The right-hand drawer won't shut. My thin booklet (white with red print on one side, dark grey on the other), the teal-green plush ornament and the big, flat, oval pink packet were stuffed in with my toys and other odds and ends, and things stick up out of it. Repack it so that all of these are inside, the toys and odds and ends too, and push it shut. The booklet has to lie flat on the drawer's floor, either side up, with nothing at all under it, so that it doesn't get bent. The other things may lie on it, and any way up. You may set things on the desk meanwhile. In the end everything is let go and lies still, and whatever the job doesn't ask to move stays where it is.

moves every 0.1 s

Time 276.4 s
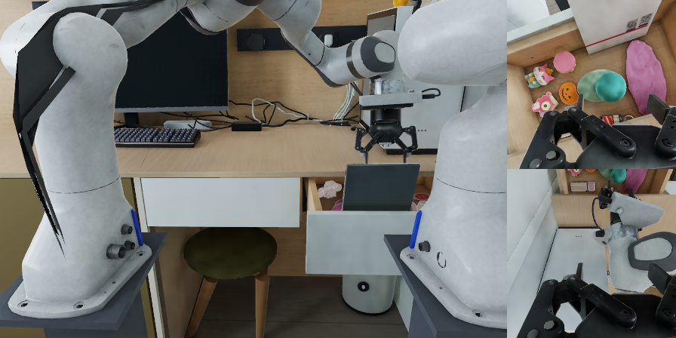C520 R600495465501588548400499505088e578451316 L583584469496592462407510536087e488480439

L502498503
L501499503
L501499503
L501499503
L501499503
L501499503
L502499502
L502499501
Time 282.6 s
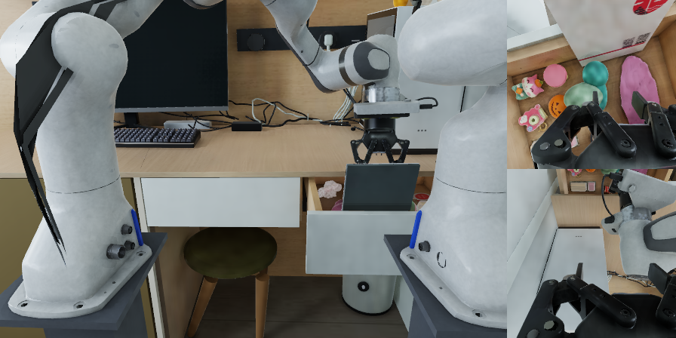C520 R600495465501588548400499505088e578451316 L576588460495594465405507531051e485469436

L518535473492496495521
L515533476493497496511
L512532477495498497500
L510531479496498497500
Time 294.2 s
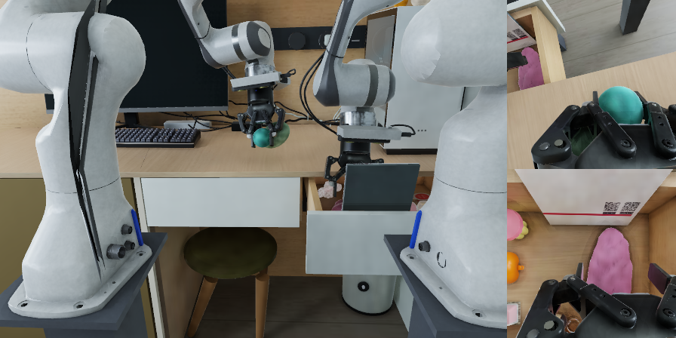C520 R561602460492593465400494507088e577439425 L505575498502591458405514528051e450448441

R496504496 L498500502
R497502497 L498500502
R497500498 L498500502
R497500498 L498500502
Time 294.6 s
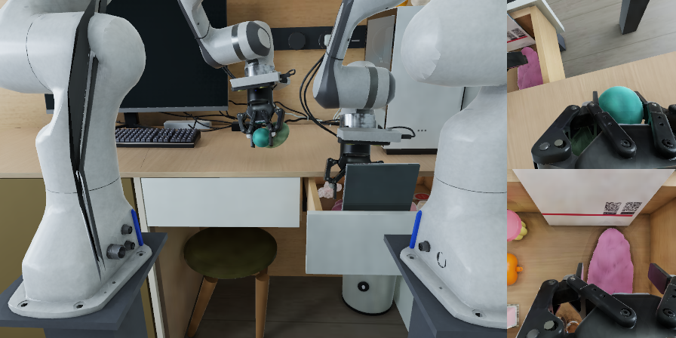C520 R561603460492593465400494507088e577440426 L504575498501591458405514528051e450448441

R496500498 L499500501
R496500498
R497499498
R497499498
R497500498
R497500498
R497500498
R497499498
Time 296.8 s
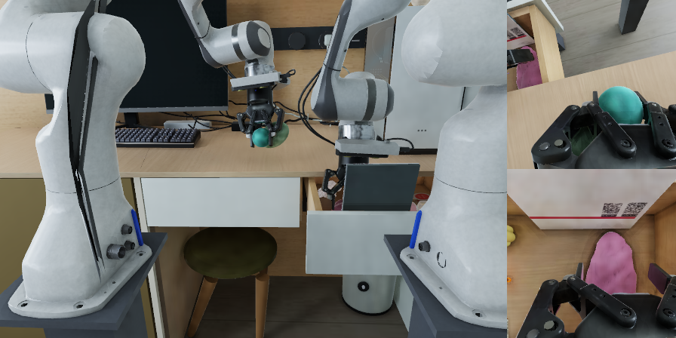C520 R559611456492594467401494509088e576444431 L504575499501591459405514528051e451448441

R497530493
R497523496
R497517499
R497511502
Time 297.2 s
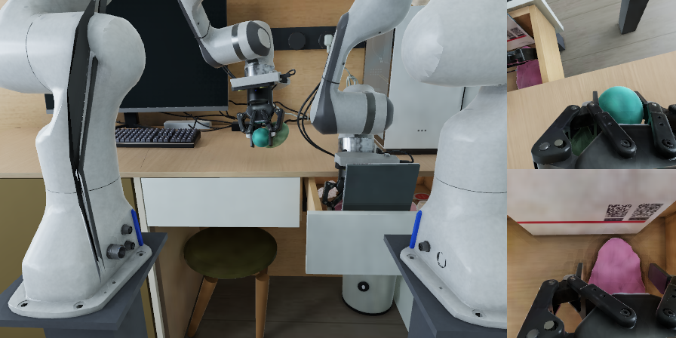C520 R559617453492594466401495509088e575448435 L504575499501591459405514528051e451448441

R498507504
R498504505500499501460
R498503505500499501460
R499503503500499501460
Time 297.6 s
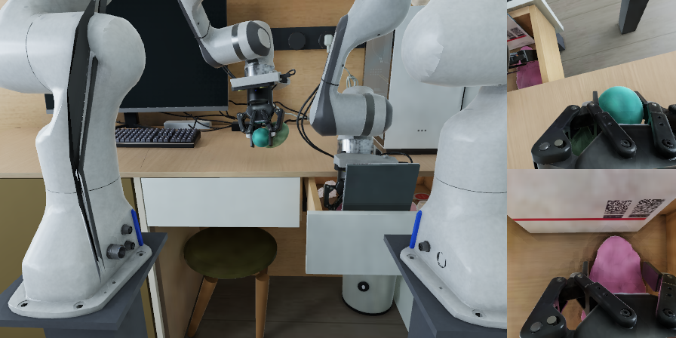C520 R559617454492594467401494509073e575449436 L504575499501591459405513528051e451448441

R499503502500499501460
R499503501499499501460
R500503501499499501460
R500503500499499501460
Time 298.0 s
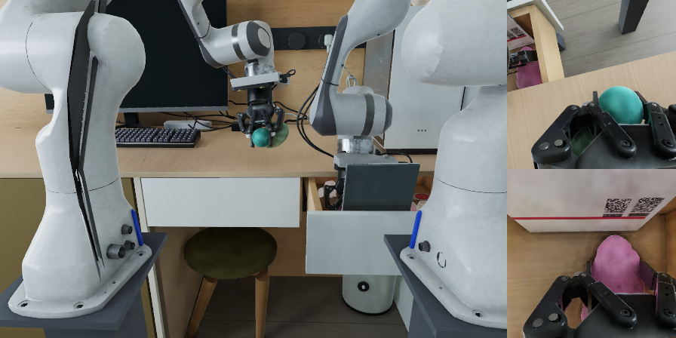C520 R559617454492594467401494509068e575449436 L504575499501591459405513528051e451448441

R500503500499499501460
R500503500
R500503500
R500503500
R500503500
R501489501
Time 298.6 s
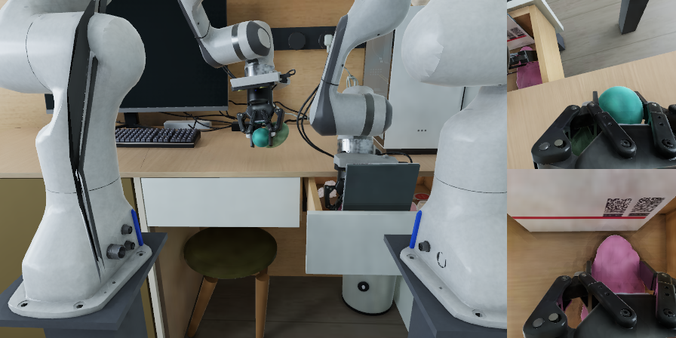C520 R559617454491594467401494509067e575449436 L504575499501591459405513528051e451448441

R503475502
R504462502
R506449502
R507455501
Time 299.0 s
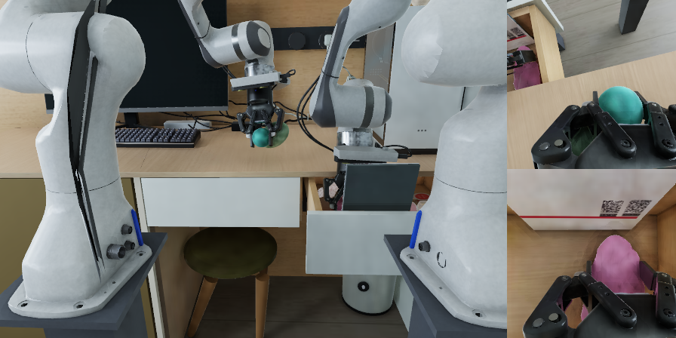C520 R558612456491593466401493508067e576446433 L504575499501591459405513528051e451448441

R507465497
R507477493
R507485491
R506489492
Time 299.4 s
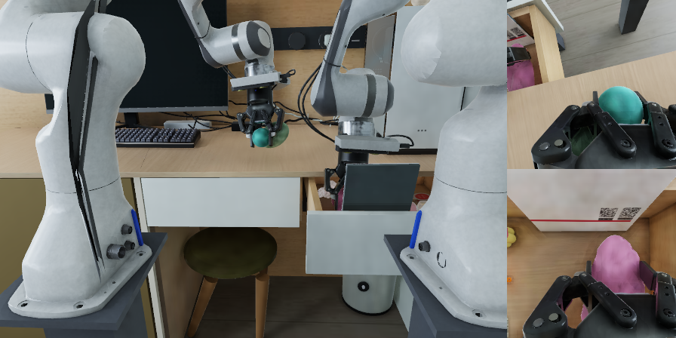C520 R559607456491594466401493508067e576441428 L504575499501591459405513528051e451448441

R505490495
R505491497
R504491498
R504492498
R504492498
R504492498
R504492498
R504492498
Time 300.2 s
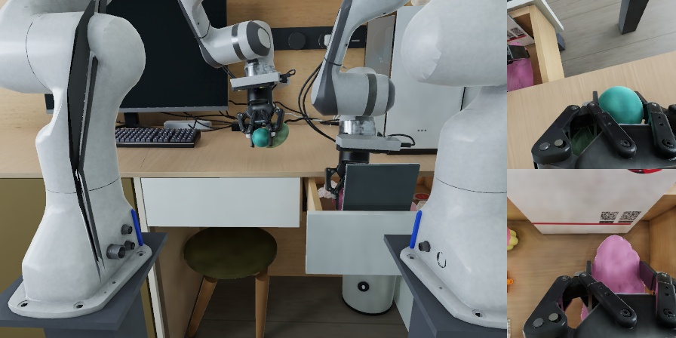C520 R559606456491594466401493508067e576441427 L504575499501591459405513528051e451448441

R504493498
R504494499
R503497499
R502499500
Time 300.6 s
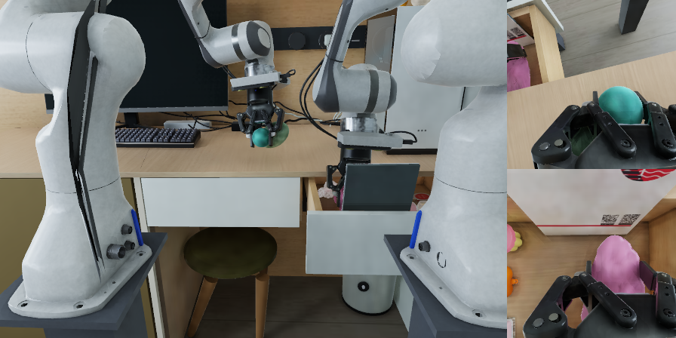C520 R560604455491594466401493509067e577439426 L504575499501591459405513528051e451448441

hold
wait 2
R516501500500499499490
R531501501500499498490
R538500501
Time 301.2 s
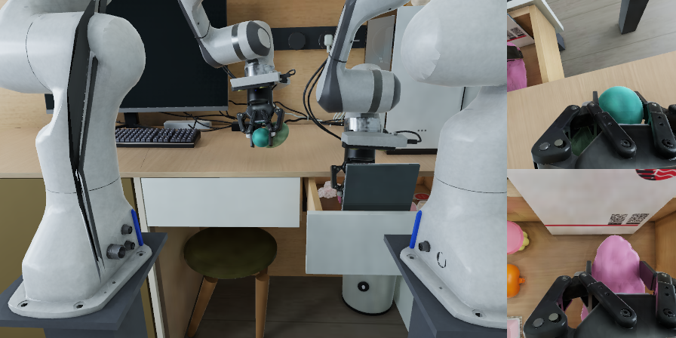C520 R564604455492594466401494508067e578439426 L504575499501591459405513528051e451448441

R544500501500499497490
R546499501501498497490
R542499501501498497490
R542499501501498497490
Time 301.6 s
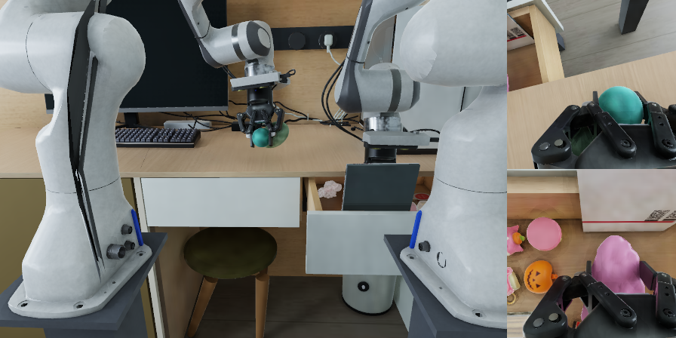C520 R578604456494594466400497508067e582439425 L504575499501591459405513528051e451448441

R543499501501498497490
R540499501501498498490
R542500502501498498490
R544500502501498497490
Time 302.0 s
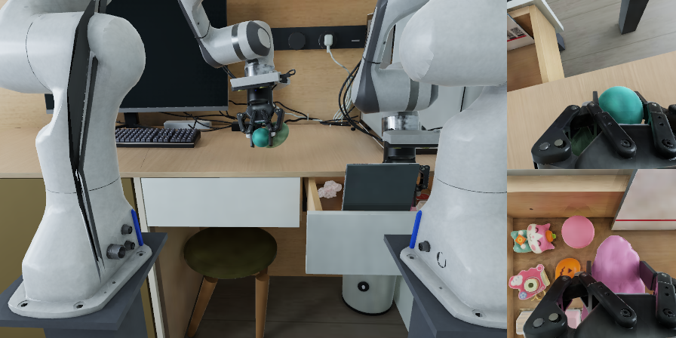C520 R591604455497594466400499507067e585439425 L504575499501591459405513528051e451448441

R535500503501498498490
R536501504501498498490
R537501506501498498490
R539503507501498497490
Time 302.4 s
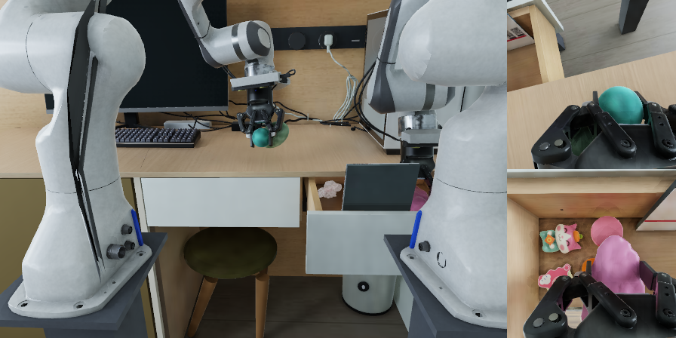C520 R600604455498594467400501507067e588439425 L504575499501591459405513528051e451448441

R540505507501498497490
R534511507500498497490
R529517506
R522522506
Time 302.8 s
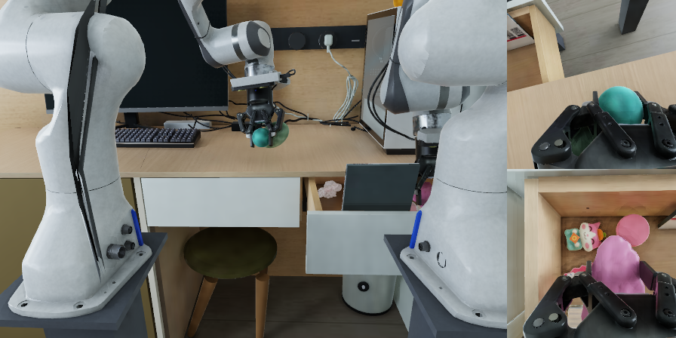C520 R611604455500594467400503507067e591439425 L504575499501591459405513528051e451448441

R517525506
R513524507
R511522508
R509518508
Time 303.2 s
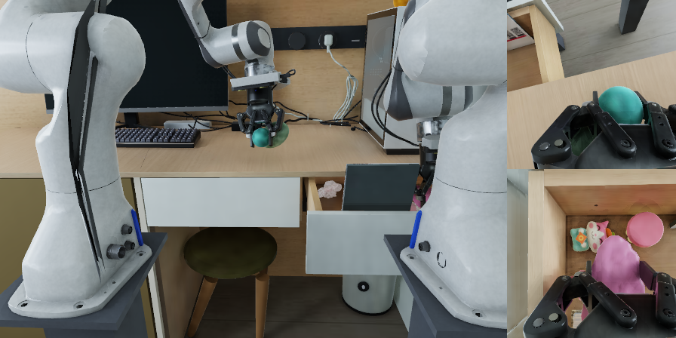C520 R614608454500594466400503506067e592442429 L504575499501591459405513528051e451448441

R507514509
R506511508502498499514
R505510508502498499513
R504509507502498499513
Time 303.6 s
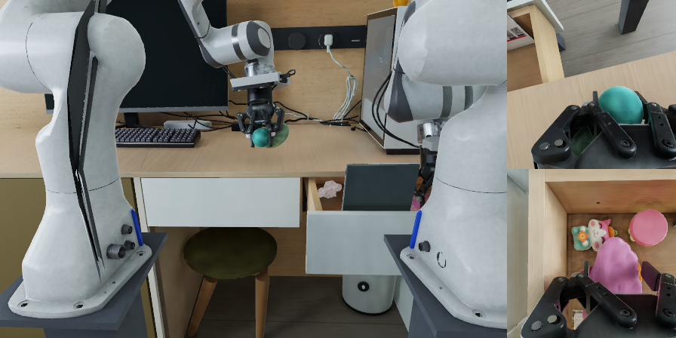C520 R614608455501594466400503506073e592443430 L504575499501591459405513528051e451448441

R504509507502498499507
R504509507
R504509506
R504509506
R504509506
R504509506
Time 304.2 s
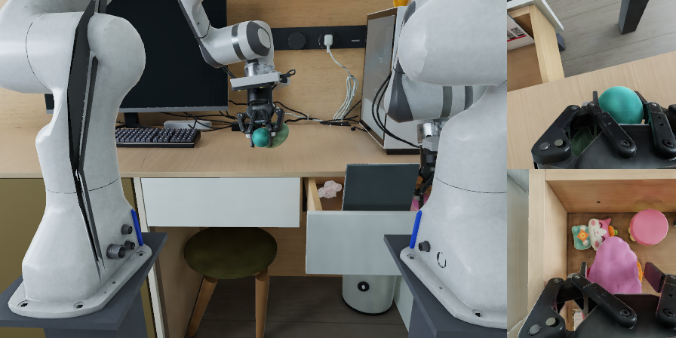C520 R614608455501594466400503506080e592443430 L504575499501591459405513528051e451448441

R504509506
R503509505
R501483504
R499457503
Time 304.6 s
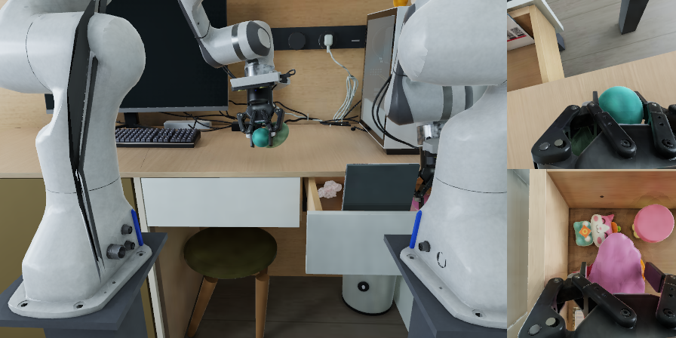C520 R615610456502594467400504504080e592444431 L504575499501591459405513528051e451448441

R492437502500496500500
R484423500499492500500
R472421496499485501500
R464426492499479501500
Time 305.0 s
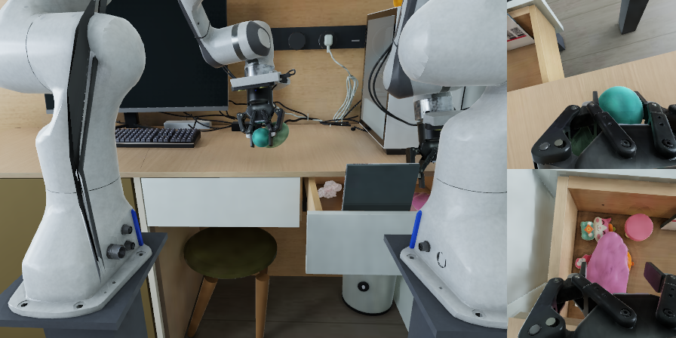C520 R613592459506594467400504494080e590434416 L504575499501591459405513528051e451448441

R459431489499475501500
R458436488498473501500
R458439487498472501500
R459442486498472501500
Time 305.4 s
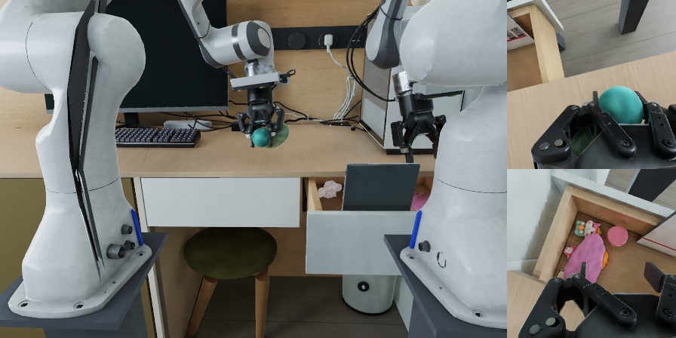C520 R602575459514594468406503467080e586426399 L504575499501591459405513528051e451448441

R458448483498472501500
R458453481498472501500
R461463479499471500500
R465471479499471500500
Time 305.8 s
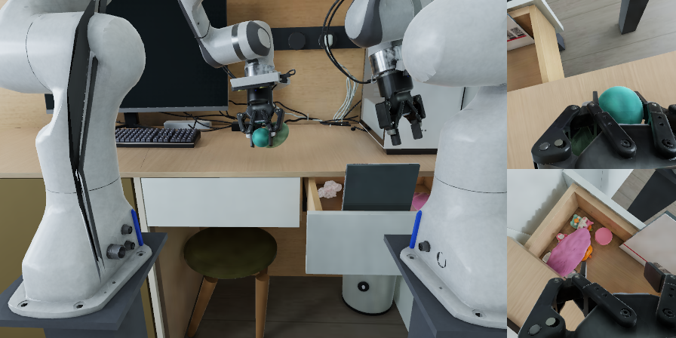C520 R590563457522593472419501441080e584424385 L504575499501591459405513528051e451448441

R468478477499471500500
R469482477498471500500
R469485476498471500500
R468487475498471500500
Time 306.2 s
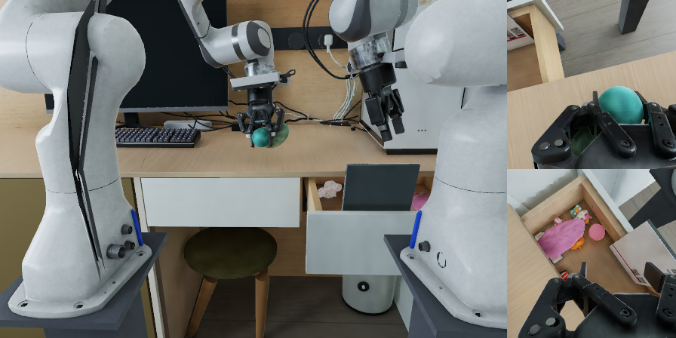C520 R580559452529593478440500420080e584423376 L504575499501591459405513528051e451448441

R468489474498471500506
R468490474498471500506
R470491475499473500506
R474491477499476500500
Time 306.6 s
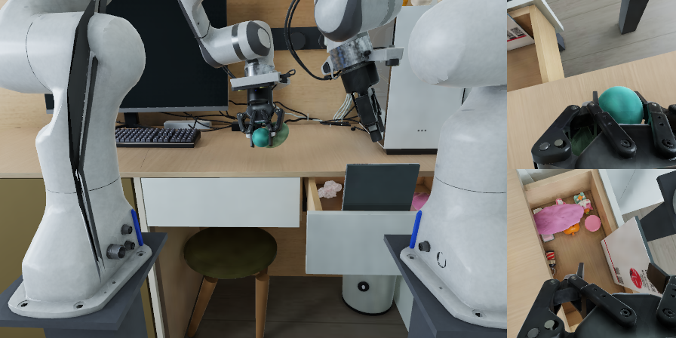C520 R570558447534593485465498406086e585424369 L504575499501591459405513528051e451448441

R479492479499480500500
R487493484499487500500
R489494486499489500500
R490494487499490500500
